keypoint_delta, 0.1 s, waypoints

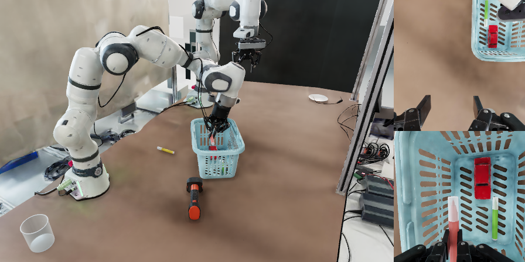R 71 672 1114, -28 96 -1, 96 28 8, 14. L 243 435 1351, 0 100 0, -100 0 -8, 63. Camera 857, 0 50 86, 100 0 0

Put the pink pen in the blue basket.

R488564492519505497493497495 L499499499506501501497500500
